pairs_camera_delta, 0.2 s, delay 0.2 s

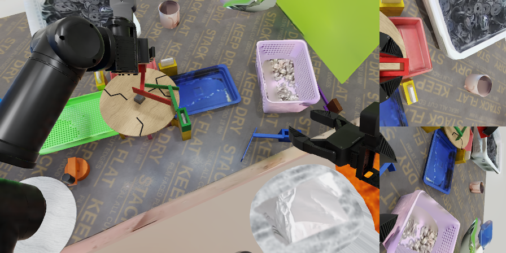R 277 -11 638, -50 -42 76, 82 -51 26, 73. L -135 -192 698, -2 -18 98, 100 -2 2, 26. Camera 705, 0 -44 -90

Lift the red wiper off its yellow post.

R: position x=+6 y=+2 z=+3 rotation rx=+0.1 ry=+0.1 rz=-0.7 grip=+1 | L: position x=+107 y=+34 z=-23 rotation rx=+0.6 ry=+5.8 rz=+11.2 grip=-26
